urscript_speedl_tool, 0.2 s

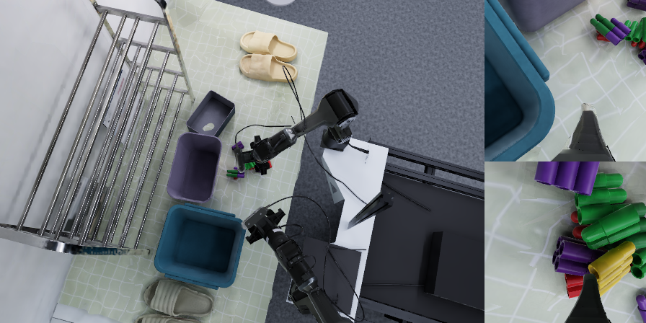R 63 1225 344, -3 98 21, -18 -21 96, 56. L 48 1118 114, -35 76 54, 76 -10 64, 46. Camera 1309, 0 97 26, 100 0 0

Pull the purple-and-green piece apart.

speedl(in_tool([0.118, -0.138, -0.063, -0.02, 0.44, 0.67]), a=5) # right
rq_move(110) # right
speedl(in_tool([0.000, 0.000, 0.000, 0.00, 0.00, 0.00]), a=5) # left
rq_move(142) # left
